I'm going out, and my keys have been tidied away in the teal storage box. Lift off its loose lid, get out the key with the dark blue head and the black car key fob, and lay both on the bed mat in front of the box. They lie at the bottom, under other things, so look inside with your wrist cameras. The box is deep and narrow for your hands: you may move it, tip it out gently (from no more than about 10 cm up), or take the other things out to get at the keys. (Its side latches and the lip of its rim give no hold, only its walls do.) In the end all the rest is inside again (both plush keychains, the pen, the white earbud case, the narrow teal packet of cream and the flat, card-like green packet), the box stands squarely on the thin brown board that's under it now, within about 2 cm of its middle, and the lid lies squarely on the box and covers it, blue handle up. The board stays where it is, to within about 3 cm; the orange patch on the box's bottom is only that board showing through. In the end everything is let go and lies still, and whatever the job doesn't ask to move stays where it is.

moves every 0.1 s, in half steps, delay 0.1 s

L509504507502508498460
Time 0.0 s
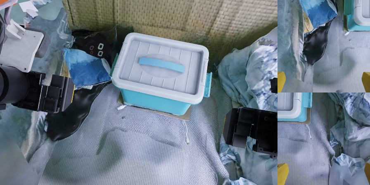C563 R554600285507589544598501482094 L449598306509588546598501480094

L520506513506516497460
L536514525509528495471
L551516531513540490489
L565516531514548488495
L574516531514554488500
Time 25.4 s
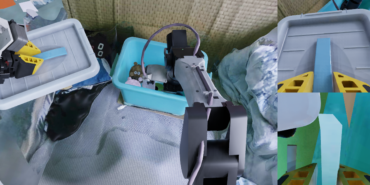C563 R527672350503596527514473595019 L438611334573555541541512410022

R498500488
R498500488
R498500488
R497500490
R497500494
R497500496
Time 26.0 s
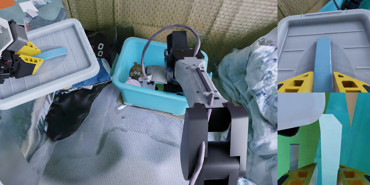C563 R527672349503596527515472595019 L438611334573555541541512410022

R497500496
hold
hold
hold
R498498500500498502514
R498498500500498502509
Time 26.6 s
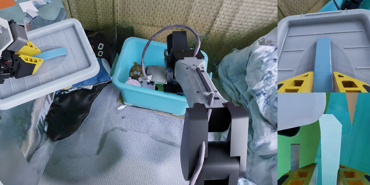C563 R527672349503596527516473595020 L438611334573555541541512410022

R498498500500498502505
hold
hold
hold
hold
R502478498498502498500
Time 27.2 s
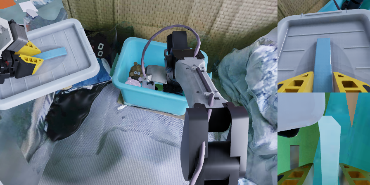C563 R527672348502596527516473595028 L438611334573555541541512410022

R503456495494506499500
R510446488492512499500
R516438498496520499500
R520450497496524499500
R520462501498524498500
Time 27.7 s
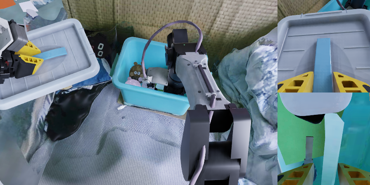C563 R527668341503599513520487597028 L438611334573555541541512410022

R521474505500522498500
R522480509501518496500
R524486513503516495500
R524494513505514495500
R526498510503512495500
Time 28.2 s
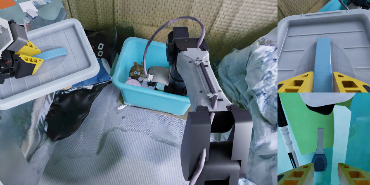C563 R528666337503600506528493596028 L438611334573555541541512410022

R525502504501512496500
R527506502499512496500
R523506503499510496500
R521506503499508496500
R519506505501506496500
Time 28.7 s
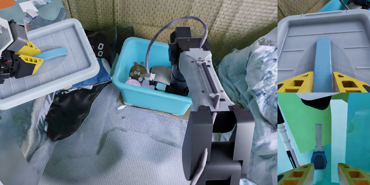C563 R529666337503600506532493595028 L438611334573555541541512410022

R517506506501506496500
R519506503499506496500
R517504506501504496500
R515502508501504496500
R513502504
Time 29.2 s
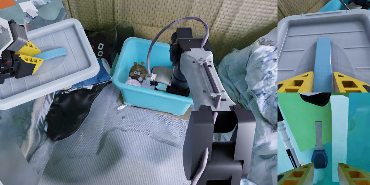C563 R530666336503600505533494594028 L438611334573555541541512410022

R507502505
R505502507
R503502506
R503502506
R501502504
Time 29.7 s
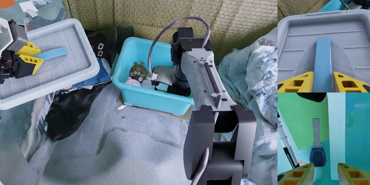C563 R531666336504600506534493594028 L438611334573555541541512410022

hold
hold
hold
hold
R490502498497496505479
